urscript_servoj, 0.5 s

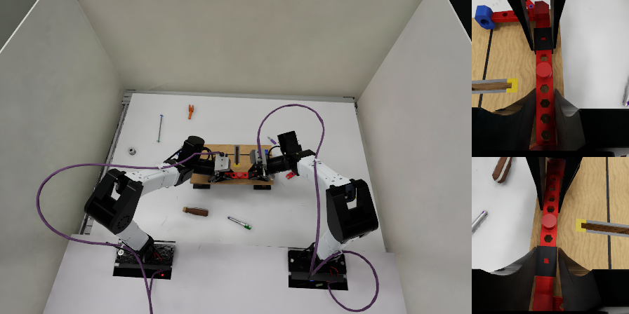R joints 20 98 58 -24 -59 -65, 288 -61 105, -8 89 -45, 99 13 9, 28. L joints -29 95 47 10 52 39, 285 13 98, 4 -93 -38, -99 0 -10, 22. Camera -108 -23 984, 47 2 -88, 5 -100 0
servoj([0.3518, 1.7063, 1.0209, -0.4172, -1.0384, -1.1315]) # right
rq_move(171) # right
servoj([-0.5078, 1.6586, 0.8189, 0.1776, 0.9045, 0.6868]) # left
rq_move(188) # left

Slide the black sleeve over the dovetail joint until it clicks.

servoj([0.3677, 1.6972, 1.0026, -0.3377, -1.0048, -0.9676]) # right
rq_move(186) # right
servoj([-0.4723, 1.6683, 0.8341, 0.1415, 0.9340, 0.6534]) # left
rq_move(203) # left
